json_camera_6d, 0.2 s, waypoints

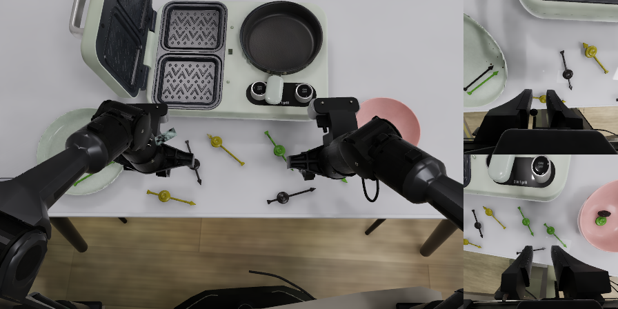R 150 16 810, -12 11 99, 99 -6 13, 31. L -141 26 849, 8 31 95, 99 7 -10, 21. Camera 857, -4 -34 -94
{"right": {"position": [0.150, 0.016, 0.810], "rotation": [-0.072, -0.993, 0.097, 0.990, -0.060, 0.126], "gripper": 0.031}, "left": {"position": [-0.141, 0.026, 0.849], "rotation": [0.099, -0.948, 0.303, 0.992, 0.071, -0.103], "gripper": 0.021}}

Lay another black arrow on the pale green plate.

{"right": {"position": [0.105, 0.038, 0.810], "rotation": [-0.227, -0.974, -0.020, 0.958, -0.227, 0.175], "gripper": 0.036}, "left": {"position": [-0.099, 0.008, 0.853], "rotation": [-0.175, -0.927, 0.331, 0.983, -0.184, 0.006], "gripper": 0.026}}
